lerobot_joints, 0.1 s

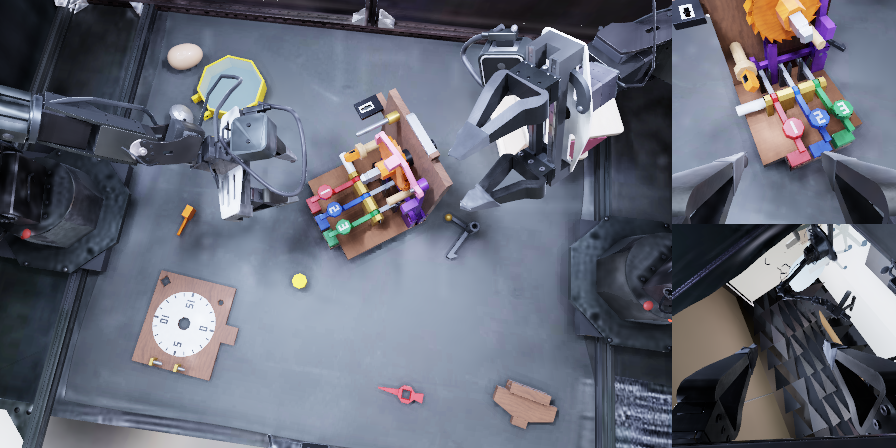R joints -40 -20 34 87 80 15, 13 -110 359, -65 76 -11, -31 -39 -87, 66. L joints 12 -10 52 -47 -1 46, 76 86 107, 13 -73 -67, -98 -19 2, 57. Camera -128 -18 718, 23 4 -97, 13 -99 -1
{"right_j1.pos": -40.4, "right_j2.pos": -19.5, "right_j3.pos": 33.9, "right_j4.pos": 87.3, "right_j5.pos": 79.5, "right_j6.pos": 15.3, "right_grip.pos": 98, "left_j1.pos": 11.8, "left_j2.pos": -9.7, "left_j3.pos": 52.0, "left_j4.pos": -46.7, "left_j5.pos": -1.1, "left_j6.pos": 46.2, "left_grip.pos": 85}

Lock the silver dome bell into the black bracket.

{"right_j1.pos": -40.9, "right_j2.pos": -17.9, "right_j3.pos": 32.5, "right_j4.pos": 86.9, "right_j5.pos": 80.5, "right_j6.pos": 11.8, "right_grip.pos": 99, "left_j1.pos": 12.7, "left_j2.pos": -9.1, "left_j3.pos": 50.2, "left_j4.pos": -54.5, "left_j5.pos": 2.1, "left_j6.pos": 54.3, "left_grip.pos": 87}
